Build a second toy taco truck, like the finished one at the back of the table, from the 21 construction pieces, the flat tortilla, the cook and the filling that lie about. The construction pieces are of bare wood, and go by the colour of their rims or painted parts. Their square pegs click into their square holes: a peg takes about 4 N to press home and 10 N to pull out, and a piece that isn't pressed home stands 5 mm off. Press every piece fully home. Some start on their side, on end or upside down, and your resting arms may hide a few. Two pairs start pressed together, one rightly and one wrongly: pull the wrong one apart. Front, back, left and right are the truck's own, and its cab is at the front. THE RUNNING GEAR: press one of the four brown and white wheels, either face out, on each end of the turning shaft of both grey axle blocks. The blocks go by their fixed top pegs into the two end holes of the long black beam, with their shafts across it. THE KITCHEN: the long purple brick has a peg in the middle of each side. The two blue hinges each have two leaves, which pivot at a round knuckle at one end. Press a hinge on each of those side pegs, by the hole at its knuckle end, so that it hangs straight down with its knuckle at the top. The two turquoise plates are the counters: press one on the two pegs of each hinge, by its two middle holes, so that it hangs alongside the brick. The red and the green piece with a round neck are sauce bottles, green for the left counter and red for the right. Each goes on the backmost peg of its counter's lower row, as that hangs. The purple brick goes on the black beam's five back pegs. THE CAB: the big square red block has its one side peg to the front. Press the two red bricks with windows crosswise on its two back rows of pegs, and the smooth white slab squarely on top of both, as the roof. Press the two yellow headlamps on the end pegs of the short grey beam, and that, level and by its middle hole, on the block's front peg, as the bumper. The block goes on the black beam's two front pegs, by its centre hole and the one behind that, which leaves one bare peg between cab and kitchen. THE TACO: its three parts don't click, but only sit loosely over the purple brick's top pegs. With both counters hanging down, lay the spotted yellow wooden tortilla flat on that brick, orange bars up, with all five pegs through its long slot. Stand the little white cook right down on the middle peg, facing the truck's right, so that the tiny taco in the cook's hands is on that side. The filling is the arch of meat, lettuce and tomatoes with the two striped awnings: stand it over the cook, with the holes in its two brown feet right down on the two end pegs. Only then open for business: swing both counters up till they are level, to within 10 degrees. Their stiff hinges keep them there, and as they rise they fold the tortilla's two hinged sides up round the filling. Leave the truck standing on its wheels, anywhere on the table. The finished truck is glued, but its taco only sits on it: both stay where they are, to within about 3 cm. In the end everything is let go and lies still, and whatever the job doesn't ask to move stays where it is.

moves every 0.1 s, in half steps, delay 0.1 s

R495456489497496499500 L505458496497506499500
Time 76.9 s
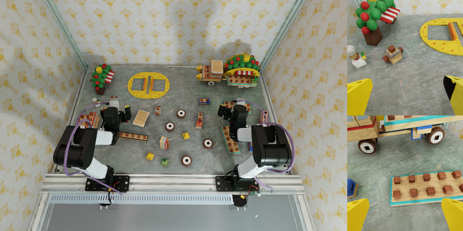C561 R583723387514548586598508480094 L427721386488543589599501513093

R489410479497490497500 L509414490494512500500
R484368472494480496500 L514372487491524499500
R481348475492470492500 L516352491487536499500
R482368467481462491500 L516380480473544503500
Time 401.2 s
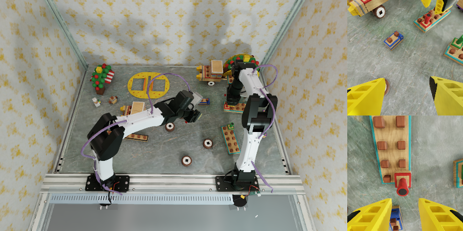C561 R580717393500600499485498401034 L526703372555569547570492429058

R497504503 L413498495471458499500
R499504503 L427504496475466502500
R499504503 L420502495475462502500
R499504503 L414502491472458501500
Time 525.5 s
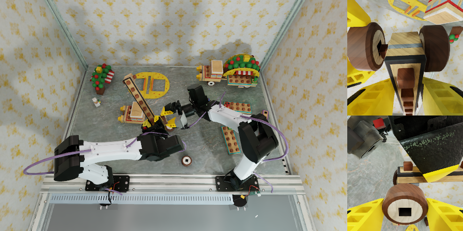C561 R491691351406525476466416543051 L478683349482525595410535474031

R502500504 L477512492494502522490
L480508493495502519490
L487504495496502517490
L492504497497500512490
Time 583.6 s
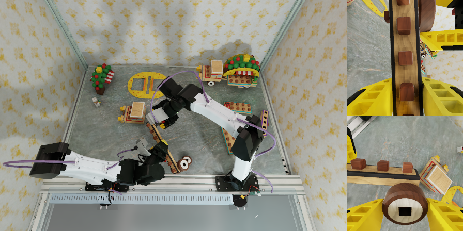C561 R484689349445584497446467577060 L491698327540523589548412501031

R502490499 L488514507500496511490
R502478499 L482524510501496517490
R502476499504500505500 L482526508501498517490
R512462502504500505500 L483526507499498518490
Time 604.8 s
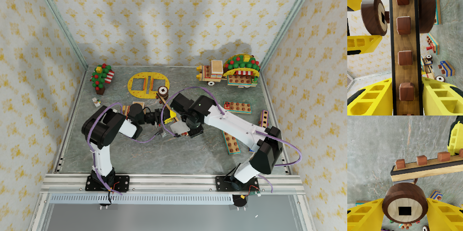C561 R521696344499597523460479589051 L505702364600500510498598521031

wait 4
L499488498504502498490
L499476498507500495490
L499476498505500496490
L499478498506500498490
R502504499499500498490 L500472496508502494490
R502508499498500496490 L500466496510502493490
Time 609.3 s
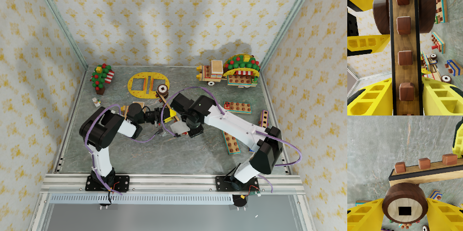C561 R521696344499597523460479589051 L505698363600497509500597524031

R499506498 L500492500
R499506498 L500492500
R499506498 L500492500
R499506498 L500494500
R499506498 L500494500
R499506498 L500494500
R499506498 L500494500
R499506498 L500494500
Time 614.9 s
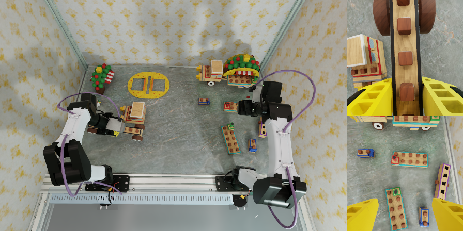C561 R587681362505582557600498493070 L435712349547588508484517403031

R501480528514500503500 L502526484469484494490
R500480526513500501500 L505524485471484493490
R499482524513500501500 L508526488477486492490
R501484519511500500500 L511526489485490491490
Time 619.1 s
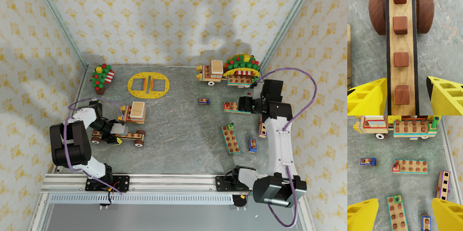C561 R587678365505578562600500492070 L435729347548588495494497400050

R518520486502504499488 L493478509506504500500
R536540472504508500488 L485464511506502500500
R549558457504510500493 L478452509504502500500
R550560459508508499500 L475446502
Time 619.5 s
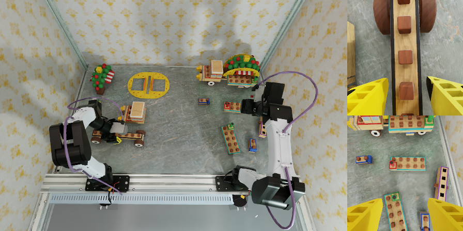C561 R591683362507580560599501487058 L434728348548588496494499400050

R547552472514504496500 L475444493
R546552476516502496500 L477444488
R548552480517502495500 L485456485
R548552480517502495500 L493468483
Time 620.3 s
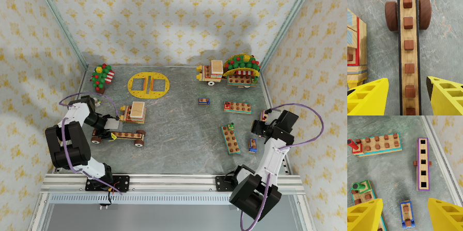C561 R608704347516579559596502471058 L430721349548588496494499400050

R548556499518500490500 L496484495
R546552511518500490500 L498490496
R540550518518498490500 L500496496
R535540520518498490500
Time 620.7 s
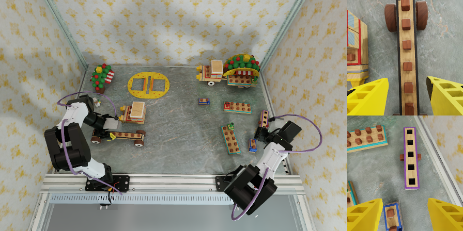C561 R615714344520577561594503466058 L430718348548588496493500400050

R526530526515496489500
R520516531515496489500
R515512531511494491500
R508510523510496493500
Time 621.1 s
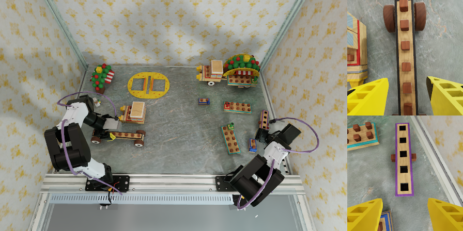C561 R620720347521575562594502465058 L430718348548588496493499400050

R502510521508496494500
R499512518507496495500
R497518519506496498500
R498522516
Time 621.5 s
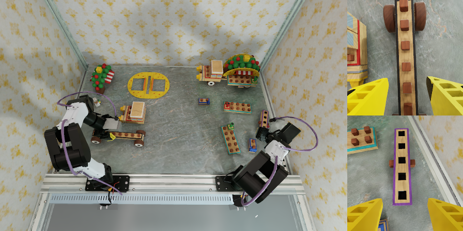C561 R621721349522574564594501466058 L430718348548588496493499400050

R500522515
R498516512
R499512507
R497508503
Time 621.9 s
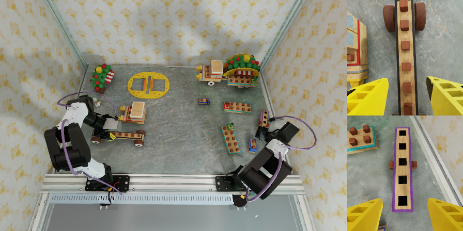C561 R622723351521574564594501467058 L430718348548588496493499400050

R496510502
R494512500
R494512500
R496510500
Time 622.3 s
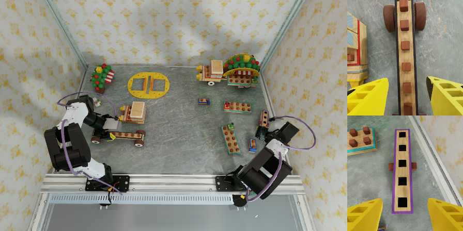C561 R621723351522573565595501467058 L430718348548588496493499400050

hold
hold
hold
hold
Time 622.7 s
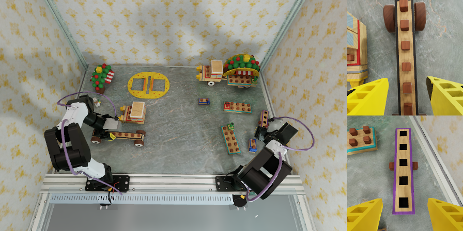C561 R621724351522572566594501467058 L430718348548588496493499400050

hold
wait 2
R501516513
R505526526
R507530532
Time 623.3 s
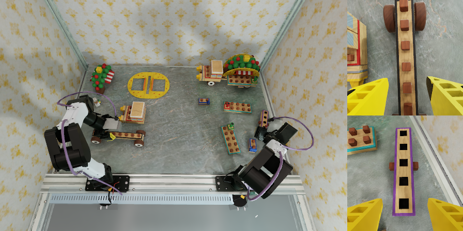C561 R621726352521573565595501468058 L430718348548588496493499400050

R512520529
R518508527507502495500
R517504525507502495500
R516504522505500496500
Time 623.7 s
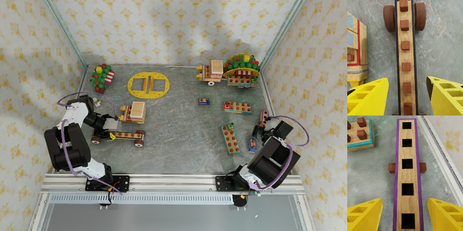C561 R621731356520574564595502468058 L430718348548588496493499400050

R513502521505500496500
R512500519505500496500
R513498521505500496500
R513500521505502496500
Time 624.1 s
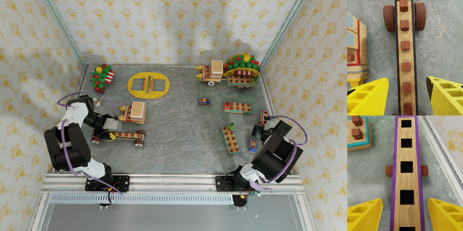C561 R622733358520574564595502468058 L430718348548588496493499400050

R511496517
R513490514505502496500
R511486511
R510488509
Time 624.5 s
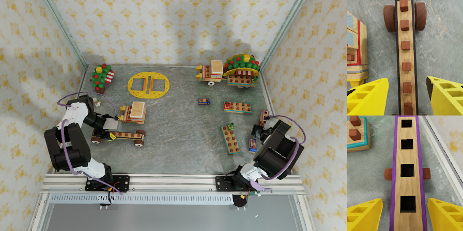C561 R622734359520573565595502468058 L430718348548588496493499400050

R509490507
R509490507
R508490508
R507492506
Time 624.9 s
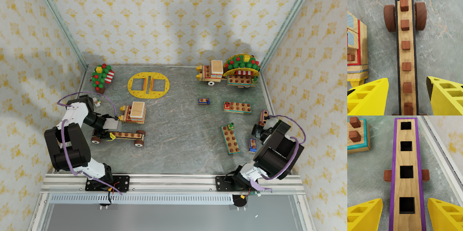C561 R623734359521573565595502468058 L430718348548588496493500400050

R507492506
R507492506
R506494504
R503496503
hold
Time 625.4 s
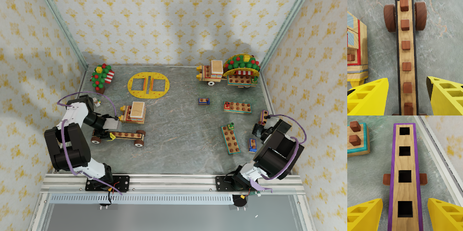C561 R623733360522572566595501468058 L430718348548588496493500400050

R500500500500500500460
R500500500500500500460
R500500500498500501462
R500500500498500501470
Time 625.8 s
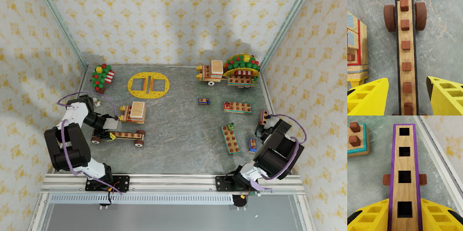C561 R624733360522572566595501467031 L430718348548588496493500400050

R500500500498500501470
R497502499498498501470
R497504497
R497504497
R497504497
R497502499
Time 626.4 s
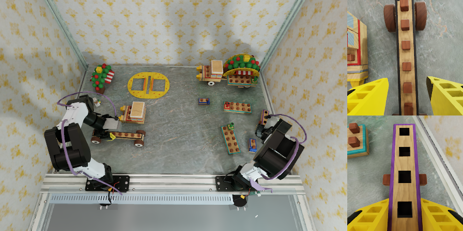C561 R624733360522572566594501467031 L430718348548588496493500400050

hold
hold
hold
hold
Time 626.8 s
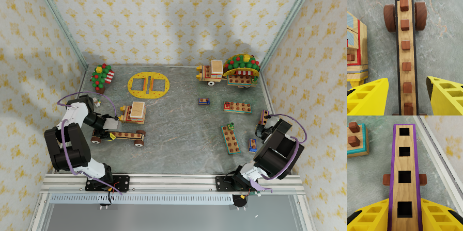C561 R624733360522572565594501467031 L430718348548588496493500400050

R497488499 L520480502500500500512
R497476499 L541458504500500500512
R497468499 L554444505500500500506
R497458499 L573442508
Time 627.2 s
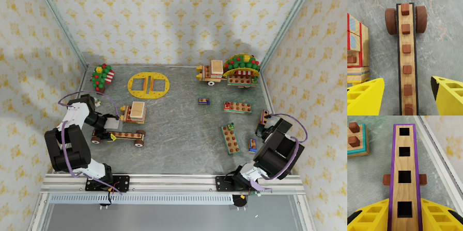C561 R624732360521573564595501467031 L432716349547588497492501400061

R498452501 L583450506498496496500
R498452501 L588460502495494493500
R491434499 L586464507503490486500
R485418500 L583468517511486480500
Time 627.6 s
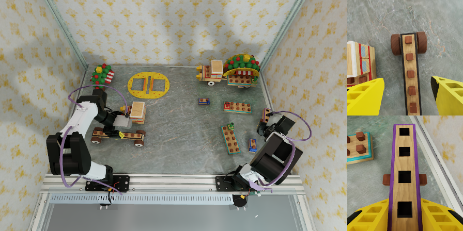C561 R624727360521573564595501467031 L443711348546589496490500401061

R482402499 L586470522520484474500
R482430499 L564480518514486477500
R468442492 L568482521515488474500
R455450486495504504490 L574482525519488473500
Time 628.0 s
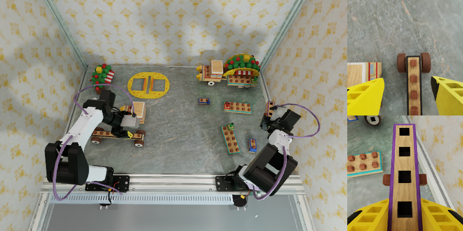C561 R623713362522571567595500469031 L453708349551586504496507400061

R446432490497504503490 L588482524522488471500
R466440492500506500490 L570478522520490474500
R462446492498508505490 L574474532522488471500
R451456486491510510490 L582474535526488469500
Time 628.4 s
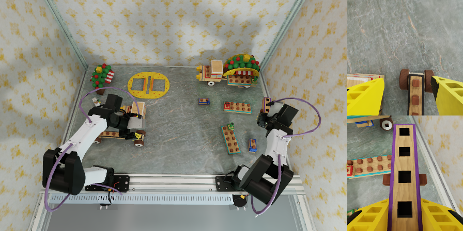C561 R615704362519572567596500472031 L462709348558581512502513401061

R443456487489510511490 L589476530526490469500
R444452487487510516490 L597472535531488465500
R448460485482514523490 L601468544535482464500
R458474483480514524490 L588468543534484468500
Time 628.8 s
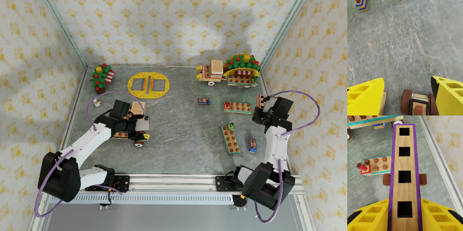C561 R606697363514576563596505473031 L473711348565573520507520402061

R451486482475512528490 L590460549537480465500
R447496477468512531490 L595454555541478463500
R450498480470510528490 L587458548538480467500
R447494481472510527490 L592460548537480465500
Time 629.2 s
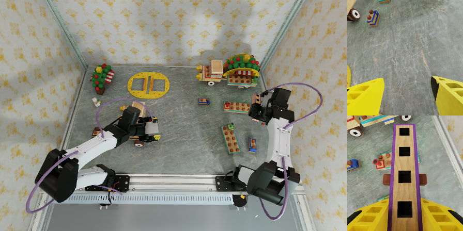C561 R598693363505583555594514470031 L485712349571563531515529405061

R440496477469510530490 L594462552540476461500
R446496480472510527490 L587462546536480463500
R439494480472510531490 L589464545539478459500
R430496478469510535490 L592460548543476453500
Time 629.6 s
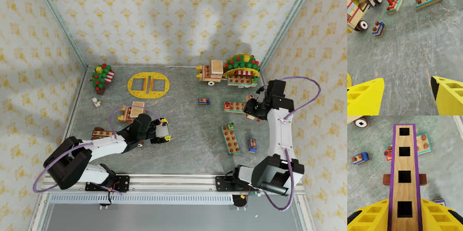C561 R591691363496589544592521466031 L497715351574553540523537410061

R438496481474508531490 L582460539539480458500
R429498480471506534490 L553448532532484463500
R423498476466508538490 L529424533527486467500
R408496478462506544490 L520428526523490473500
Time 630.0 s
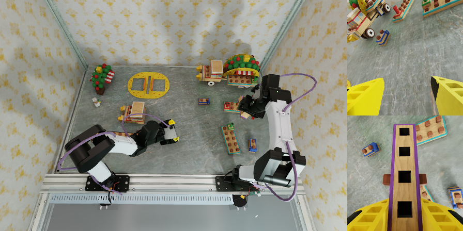C561 R582689363484593534588529462031 L506719353576542549531543415061

R404496478460508545490 L515448520517492480500
R402500474459508546490 L515456515515494483500
R401500472457508547490 L514462513513494484500
R401500470455508547490 L513468510510496487500
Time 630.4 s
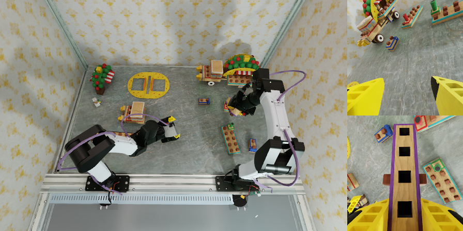C561 R569689364467592521581539456031 L506715355577535553536545418061

R401500472455508547490 L511474506509498490500
R401500472455508547490 L510480504505500491500
R401500472455508547490 L508486503504500494500
R401500472453508548490 L505492502
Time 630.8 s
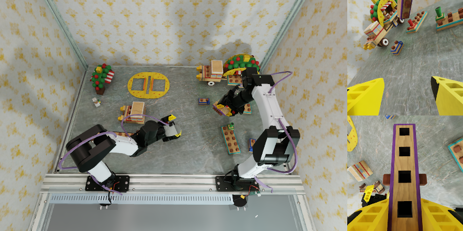C561 R556691364449586506572547448031 L507712356577530556539546420061

R402500474454508550490 L504494500
R403504476454508550490 L503496501
R404508478454506550490
R431508479464506537490
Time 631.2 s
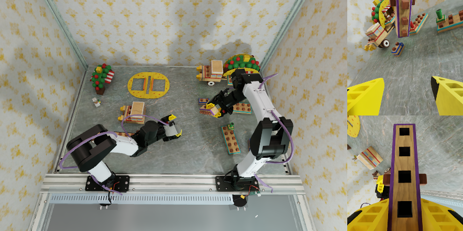C561 R543692363432573494561551439031 L508711356578529556540547421061

R438514481465506535490
R443514483468506533490
R443518483466504534490
R454516485472504525490
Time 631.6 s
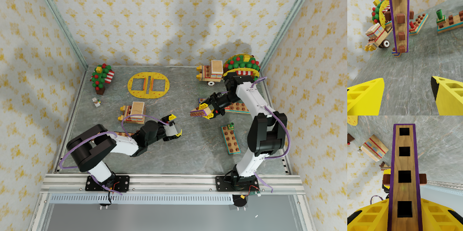C561 R534694362422562487553551432031 L508711356578529556540547421061

R466516486473504524490
R472514486477504523490
R473518483476502521490
R475520482475502519490
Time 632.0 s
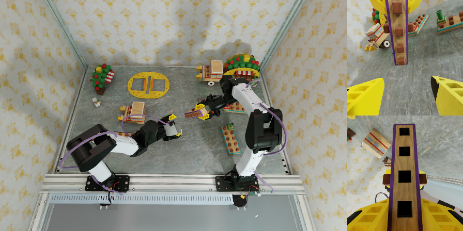C561 R530697363417554484548551429031 L508711357578529556540547421061

R475518482477502518490
R477516482477502518490
R479516481477502518490
R481512482477502516490
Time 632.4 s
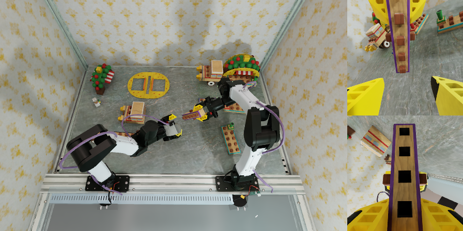C561 R528700363415549482545551426031 L508711357578529556540547421061

R485508480479502513490
R487504479481502510490
R489502479482502510490
R489502479484500509490
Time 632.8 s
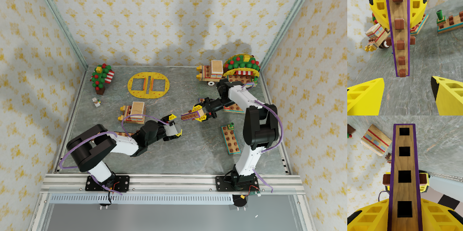C561 R527701363413546481543551425031 L508711357578529556540547421061

R491502478483500507490
R492502482485500506490
R496500486488502503490
R499500492490502502490
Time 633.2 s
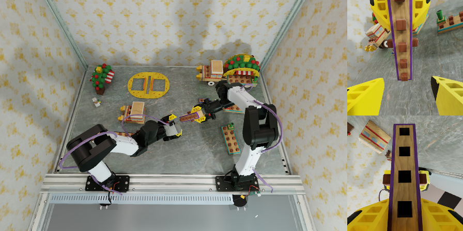C561 R526701361412542479542549423031 L508711357578529556540547421061

R500500494
hold
hold
hold
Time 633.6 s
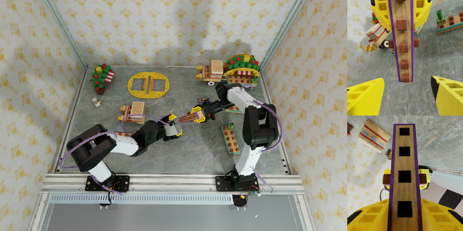C561 R525701361411541479540547422031 L508711357578529556540547421061

hold
hold
hold
hold
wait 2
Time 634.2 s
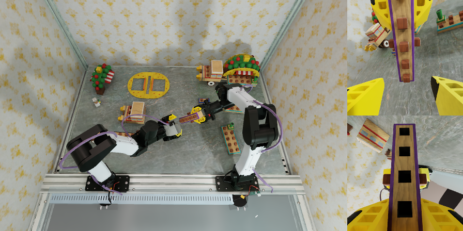C561 R526701360411541479540547421031 L508711356578529556540547421061

hold
L513502510
L526506520499502498500
L535508526500502496500
L534506525500502494500
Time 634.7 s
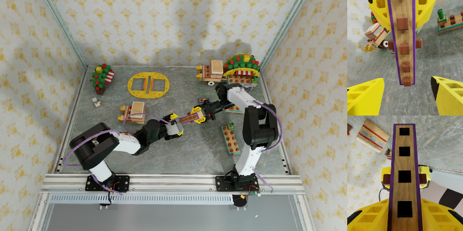C561 R526701360411541478540546421031 L510712359577530556539546421061

L529496516503502492500
L526484515504502490500
L525480513506502489500
L523482512504502490500
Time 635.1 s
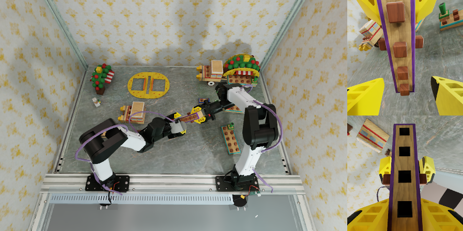C561 R526701360411541478540546421031 L514715362577532555539546420061

L522484510504502490500
L519484509504502490500
L519484509504500490500
L519484509502500490500
